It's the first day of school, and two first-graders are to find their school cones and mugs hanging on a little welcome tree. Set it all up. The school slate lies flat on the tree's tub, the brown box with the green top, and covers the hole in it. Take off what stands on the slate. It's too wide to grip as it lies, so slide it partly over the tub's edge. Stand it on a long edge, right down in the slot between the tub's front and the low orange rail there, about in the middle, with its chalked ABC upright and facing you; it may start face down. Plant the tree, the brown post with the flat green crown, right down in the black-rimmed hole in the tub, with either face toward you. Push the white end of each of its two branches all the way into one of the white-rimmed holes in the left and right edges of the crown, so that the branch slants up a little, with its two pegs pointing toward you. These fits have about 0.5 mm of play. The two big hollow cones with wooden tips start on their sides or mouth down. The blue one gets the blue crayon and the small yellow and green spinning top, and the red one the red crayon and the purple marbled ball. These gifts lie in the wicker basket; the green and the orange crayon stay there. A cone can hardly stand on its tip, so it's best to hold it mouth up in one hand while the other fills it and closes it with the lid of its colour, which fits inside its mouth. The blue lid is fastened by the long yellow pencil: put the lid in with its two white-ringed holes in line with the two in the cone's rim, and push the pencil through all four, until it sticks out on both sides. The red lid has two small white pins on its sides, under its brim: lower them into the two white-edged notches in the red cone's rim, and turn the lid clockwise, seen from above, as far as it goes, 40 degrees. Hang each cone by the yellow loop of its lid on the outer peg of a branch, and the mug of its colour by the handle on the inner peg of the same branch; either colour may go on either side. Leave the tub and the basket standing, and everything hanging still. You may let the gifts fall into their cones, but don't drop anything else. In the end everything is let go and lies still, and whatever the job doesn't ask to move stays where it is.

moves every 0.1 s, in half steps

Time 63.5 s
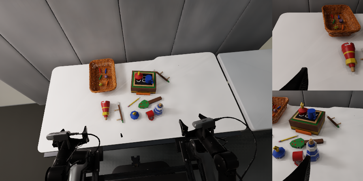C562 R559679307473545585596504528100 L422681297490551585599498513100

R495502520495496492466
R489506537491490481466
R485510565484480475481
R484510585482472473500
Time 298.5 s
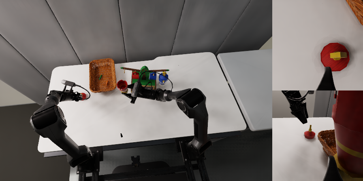C562 R475706359406518530528488595043 L398725362512587549597501474048

L494502502
hold
hold
hold
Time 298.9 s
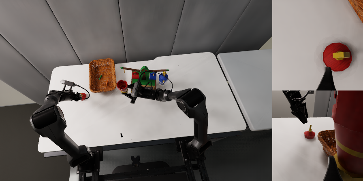C562 R475706359406518530528488595043 L397725363512586549597501474048

hold
L502510506
L503518514
L504528522
L506534527
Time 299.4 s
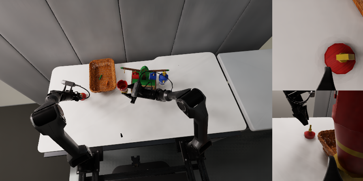C562 R475706359406518530528488595043 L397729364512587548597500476048

L510536529
L512534527
L510526521
L509518515
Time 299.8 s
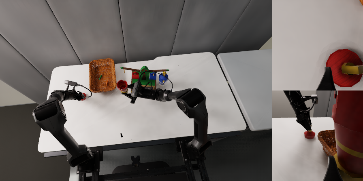C562 R475706359406518530528488595043 L398734368512587548597500476048

L507510511
L506504506
L506500504
L506500504
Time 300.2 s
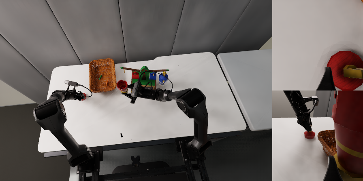C562 R475706359406518530528488595043 L398735368512587548597500476048

L506500504500502500465
L506500504500502500465
L506500502500502500480
L504500500500502500489
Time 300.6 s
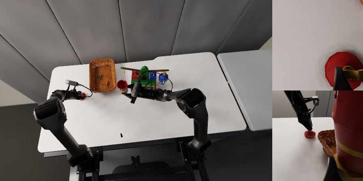C562 R475706359406518530528488595043 L398735369512586549597500475026

L504500500500500500489
L502500500500500500489
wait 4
L500486500
L500472500
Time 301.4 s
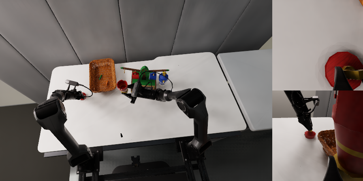C562 R475706359406518530528488595043 L398735369512587549597500475026

L504442504502498500490
L505416508502496500490
L525388512502492498490
L539374509500490496490
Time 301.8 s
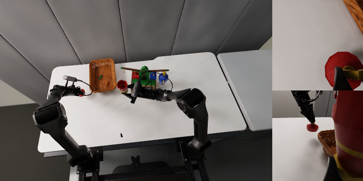C562 R475706359406518530528488595043 L400722371510586550598501479026

L564368503500488496490
L581368496500488496490
L597374487500490498490
L604380480502494498490
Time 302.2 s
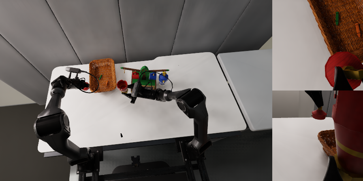C562 R475706359406518530528488595043 L415701371510585551598499483026

L607386470504496500490
L609390464506498500490
L609396458508498499490
L610398454508498499490
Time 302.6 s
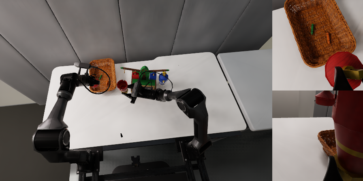C562 R475706359406518530528488595043 L436684366512584554598498481026

L612404452508500497490
L612408452510502495490
L615424460508506495490
L621436469506506494490
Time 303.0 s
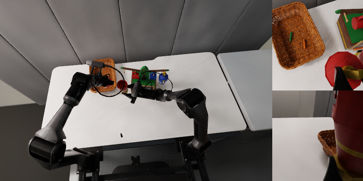C562 R475706359406518530528488595043 L458670359517581556597496476026

L609462484504506496490
L596486497502504498490
L562508507
L535516509500500502490
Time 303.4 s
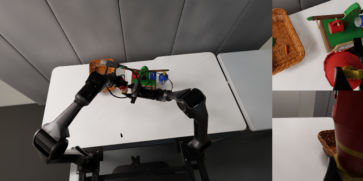C562 R475706359406518530528488595043 L473668357521580556596494472026

L511508509
L501500510
L497494510
L497492510
L497492510
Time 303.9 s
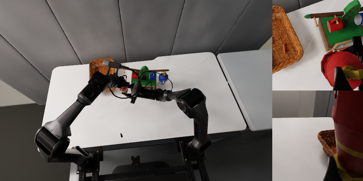C562 R475706359406518530528488595043 L475670357520581555596495472026

L497492510
L497494508
L498496506
L498498504
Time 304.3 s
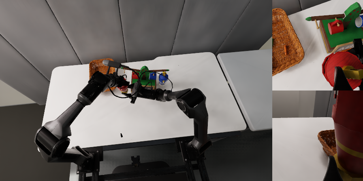C562 R475706359406518530528488595043 L475669358520580556596495472026

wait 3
L498506500
L500510502
L500516502
L498524500
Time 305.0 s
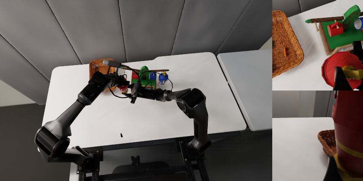C562 R475706359406518530528488595043 L475669358521579557596495472026

L498524498
L498522498
L498518498
L498516498
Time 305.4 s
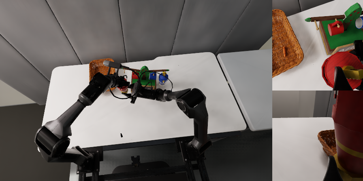C562 R475706359406518530528488595043 L475671359521579557596495472026

L496514496
L496512496
L496510496
L496508496
L496508496
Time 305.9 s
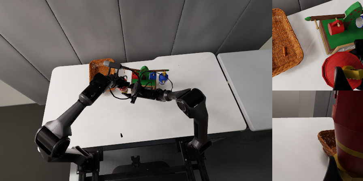C562 R475706359406518530528488595043 L475672358520580557596495472026

L496508498
L498504498
hold
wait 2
L500502500500498502490
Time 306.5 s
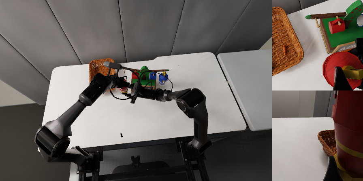C562 R475706359406518530528488595043 L475673358520580557596495473026

L500504500
L500508498
L502512496
L506516498
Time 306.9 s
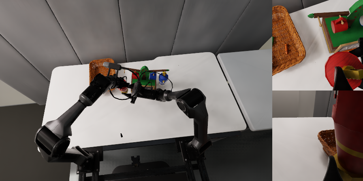C562 R475706359406518530528488595043 L474674358518580557597496474026

L508516499
L508518499
R500494498 L508520499
R500492498 L508518499
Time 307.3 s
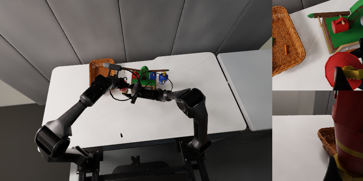C562 R475708359407520530528489595043 L474675359518580558597496474026

R498490498 L508518499
R498488498 L506520496
R498488498 L506518496
R496488498 L504518496
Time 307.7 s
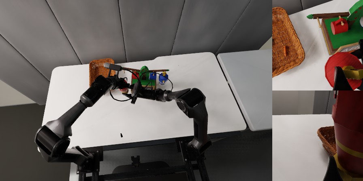C562 R475708359407521530529489595043 L475676359519579558596496474026

R496488498 L504516494
R496488498 L504518494
R496488498 L504518494
R496488498 L500500500500500500490
R496488498
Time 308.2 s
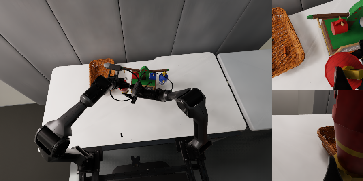C562 R475708359407521530529489595043 L475676359519579559596496474026

R496490498
R496490498
R496490498
R496492498
R498492498
R498492498 L502504498500504500490
R498494498 L504506496500506500490
R498494498 L506508496500508498490
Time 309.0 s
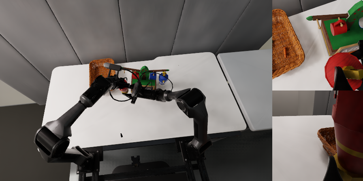C562 R475708359407520530529490595043 L475675359520578559596496473026

R498496498 L506510496500508498490
L506514496498502498490
L506516496496496498490
L506518496494490496490
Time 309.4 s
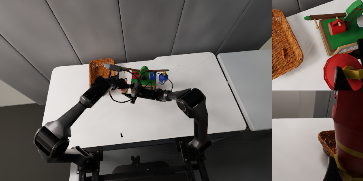C562 R474705359406517530528489595043 L475676359521578559596495472026

R502506502 L504518498496490498490
R504514502 L504516500498494498490
R502514502 L504518500498500500490
R502512502 L504518500
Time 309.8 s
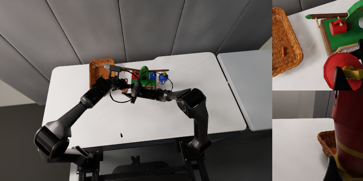C562 R475706359406518530528489595043 L475677359520577560596495474026

R502510500 L504518500498506500490
R502508500 L504518500
R500506500 L504516500
R500504500 L504514498
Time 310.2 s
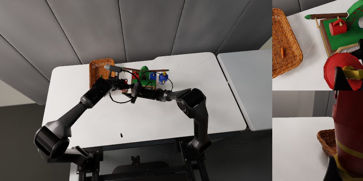C562 R475706359406519530529489595043 L476677359521577560596495473026

L502512498
L504512498
L502512498
L502510498
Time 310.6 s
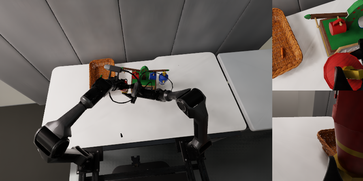C562 R475707359407519530528489595043 L475678359522577560596494473026

L502508498
L502508498
L502508498
L502508496498510504490
L502506496498520504490
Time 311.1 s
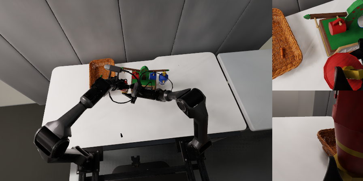C562 R475707359407519530528489595043 L475678359523577559595495470026

L502506496500534506490
L502504496502544506490
L502504494503550508490
R500496500 L500504494503552508490
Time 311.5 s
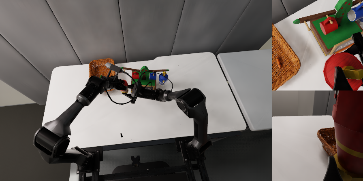C562 R475707359407520530529489595043 L476678360534577554586497450026

R498496500 L500502494503552508490
R500496500 L501502492503552508490
R500496500 L501502492503548508490
L500502494503546508490
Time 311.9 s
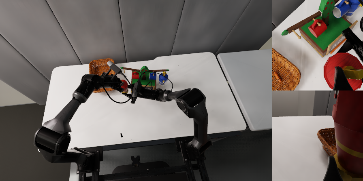C562 R475707359407519530528489595043 L476678359545577546571501429026

L500504494501542508490
L500504494502538506490
L500504494500530506490
L498504494500524506490
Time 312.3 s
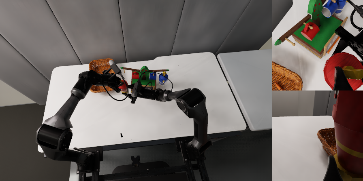C562 R475707359407519530528489595043 L476678359551577538557503418026

L498504494500516504490
L500504494500512504490
L500504496500508504490
L498504496498506504490
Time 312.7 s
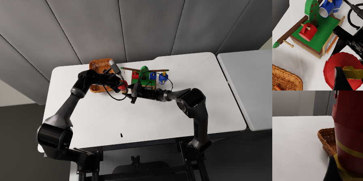C562 R475707359407519530528489595043 L476678359553577537554503416026

L498504496498506504490
L498504496498506504490
L498504496500506504490
L498502496500506504490
L500500496500506504490
L500498496500506504490
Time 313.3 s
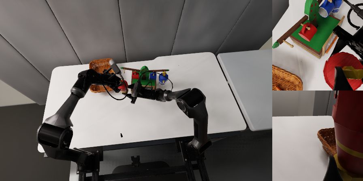C562 R475707359407519530528489595043 L476678359553577536554503416026

L500496496500508504490
L500496496500508504490
R498500498500500498524 L500498494500508504490
R498502498502500498524 L498498494502508504490
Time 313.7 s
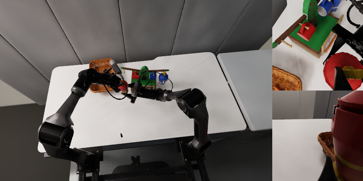C562 R474703359405515529527488595058 L476680358553578533552501414026

R510510499498500496515 L498494496
R528544504491506487500 L498478500506500498490
R548546500489508483500 L500478504504494498490
R566538497491508483500 L499482508504492500490
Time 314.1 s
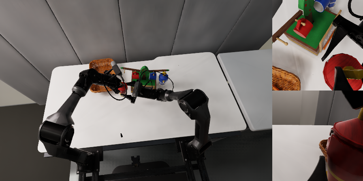C562 R475699357405512528526486596066 L476681358552580531550501414026

R580524508496518478500 L500500522498476502490
R587512521500526470500 L501514534494462504490
R593494549503548462500 L500530552490440505490
R599484574503566456500 L499542566490426505490
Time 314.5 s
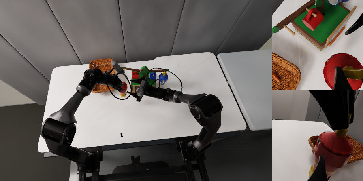C562 R484693358408516536532478592066 L475684361543583535564499423026

R599484592489578461500 L497546572492418503490
R597488595472582468500 L496546576496416502490
R591500595452578476500 L500546578500418500490
R586510589439570483500 L506548581502420500490
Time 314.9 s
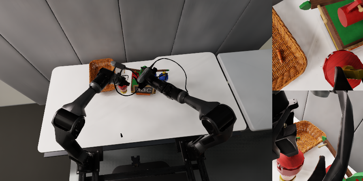C562 R498680376436530571566474571066 L474697373517588544593500464026

R583522572437558489500 L512540579506432498490
R565530543440538494500 L510518555508456497490
R563530537434530497500 L508512549508464499490
R564522529430520501500 L509502541506476498490
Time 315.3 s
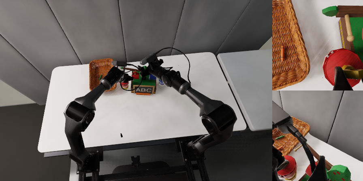C562 R506673386452546574581491558066 L475703382504588548600501490026

R572514525428516503500 L509498539506482498490
R565520511438508501500 L506494525504492498490
R554526498448502502500 L505490514504496498490
R531544488460500499500 L503488508
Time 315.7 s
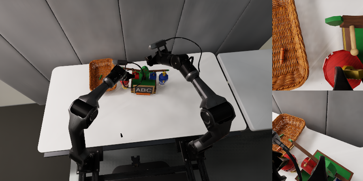C562 R515665391453559566584507553066 L476705385501588548600501495026

R517552485468498496500 L504488506
R507558484474498496500 L502488506
R505558484476498496500 L502488506
R505556486476498496500 L502490504
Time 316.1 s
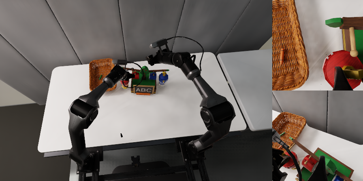C562 R516665391453561564584508554066 L476704385501587549600501496026

R507556486476500494500 L502492504
R507548488480500495500 L502494502
R505530490488500497500 L504494502
R504516494494500500500 L502496500
